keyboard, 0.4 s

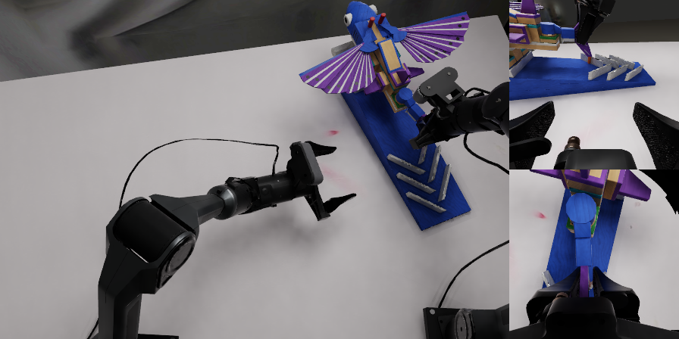R 273 729 419, -25 88 42, 83 -3 55, 13. L 96 763 333, 88 34 32, 30 11 -95, 99. Camera 843, -9 91 41, 99 10 0

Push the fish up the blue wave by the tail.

R> d1 w5 q2 x1
